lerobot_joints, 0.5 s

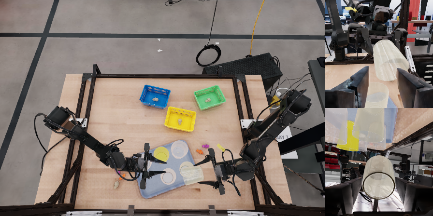R joints 50 79 35 18 37 10, -217 -140 173, -15 93 -33, -97 -20 -12, 62. L joints -32 106 46 59 -29 0, -193 7 197, -7 -100 -1, -100 7 -1, 26. Camera -302 16 1030, 41 0 -91, 0 -100 1
{"right_j1.pos": 49.8, "right_j2.pos": 78.9, "right_j3.pos": 35.1, "right_j4.pos": 18.2, "right_j5.pos": 37.2, "right_j6.pos": 10.0, "right_grip.pos": 78, "left_j1.pos": -32.5, "left_j2.pos": 105.5, "left_j3.pos": 45.8, "left_j4.pos": 59.2, "left_j5.pos": -28.9, "left_j6.pos": 0.1, "left_grip.pos": 32}

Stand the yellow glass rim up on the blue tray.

{"right_j1.pos": 49.6, "right_j2.pos": 85.2, "right_j3.pos": 33.1, "right_j4.pos": 35.8, "right_j5.pos": 41.0, "right_j6.pos": 6.7, "right_grip.pos": 26, "left_j1.pos": -32.0, "left_j2.pos": 108.3, "left_j3.pos": 46.9, "left_j4.pos": 64.6, "left_j5.pos": -28.6, "left_j6.pos": 1.0, "left_grip.pos": 33}
